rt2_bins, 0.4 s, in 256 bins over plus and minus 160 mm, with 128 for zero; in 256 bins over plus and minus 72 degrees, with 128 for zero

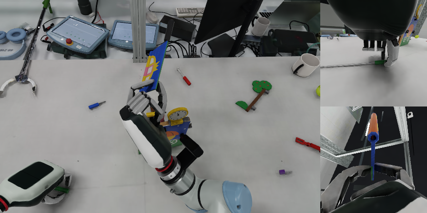R 513 -34 402, 76 -37 53, 10 88 47, 4, tips 22 116 198, 29 134 200, 11 102 144, -14 105 142, -31 108 141. L 337 281 11, -7 -24 -97, 96 -27 -1, 23, tips -28 101 209, -31 138 211, -15 98 148, 10 103 143, 26 109 141. Camera 189 -13 804, 52 -6 -85, -5 -100 4

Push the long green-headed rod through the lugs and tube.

0 128 128 128 128 128 128 255 128 128 128 128 128 128 128 128 128 128 128 128 128 128 128 129 127 125 129 128 129 232 128 129 127 129 124 126 128 128 128 128 128 128 128 128 128
